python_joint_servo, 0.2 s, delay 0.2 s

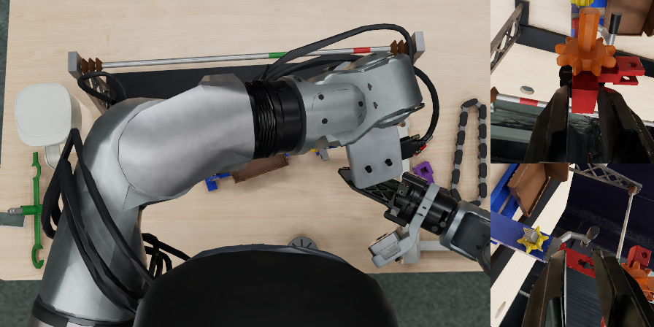R joints -22 -50 46 23 -85 -14 -49, 229 -110 128, 45 86 -23, -19 34 92, 18. L joints -119 8 -103 23 -9 12 -71, 295 -74 233, 26 8 -96, -33 94 -1, 20. Camera 109 20 821, 18 0 -98, 2 -100 0
right.servo_j([-0.382, -0.870, 0.804, 0.397, -1.490, -0.251, -0.852])
right.gripper.move(0.018)
left.servo_j([-2.070, 0.132, -1.790, 0.405, -0.155, 0.202, -1.240])
left.gripper.move(0.020)

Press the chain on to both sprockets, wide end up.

right.servo_j([-0.431, -0.764, 0.844, 0.511, -1.563, -0.186, -0.768])
left.servo_j([-2.066, 0.127, -1.790, 0.411, -0.155, 0.176, -1.243])
left.gripper.move(0.000)
